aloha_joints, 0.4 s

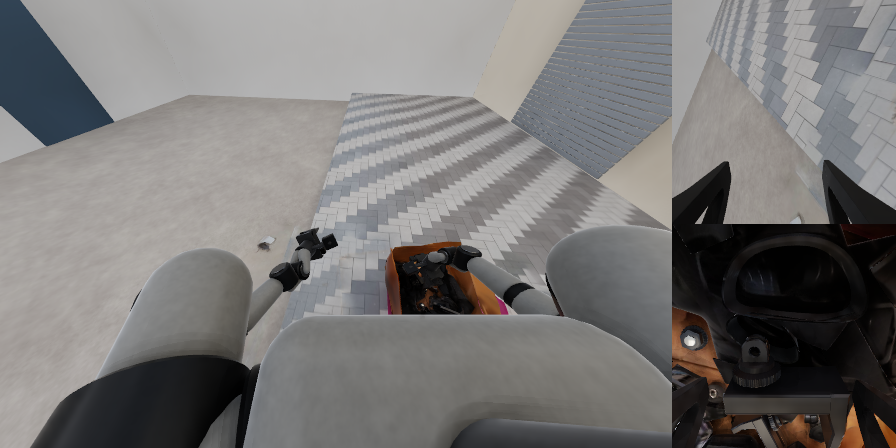R joints -4 43 -19 -85 -44 -11 -68, 440 -284 256, -5 16 -99, 97 26 -1, 89. L joints 11 40 -24 -114 -34 11 -3, 535 119 408, 87 -34 -35, -47 -41 -78, 55. Torso joints 240. Base. Camera 64 59 964, 69 -1 -72, 0 -100 0
[0.191, 0.700, -0.423, -1.991, -0.586, 0.188, -0.051, 0.62, -0.072, 0.757, -0.325, -1.481, -0.759, -0.200, -1.185, 0.99, 0.240, 0.000, 0.000, 0.000]

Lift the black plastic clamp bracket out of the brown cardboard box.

[0.191, 0.700, -0.423, -1.991, -0.586, 0.188, -0.051, 0.63, -0.075, 0.745, -0.326, -1.467, -0.767, -0.204, -1.181, 0.99, 0.240, 0.000, 0.000, 0.000]
